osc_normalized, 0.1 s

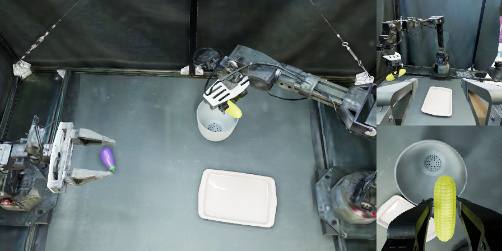R 226 -106 159, 1 1 -100, 64 -77 0, 26. L 13 174 302, 3 -100 1, -100 -3 7, 65. Camera -228 -2 987, 43 1 -90, 4 -100 1

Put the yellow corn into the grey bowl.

[-0.004, 0.023, -0.003, 0.000, 0.000, 0.000, 0.43, 0.000, 0.000, 0.000, 0.000, 0.000, 0.000, -1.00]
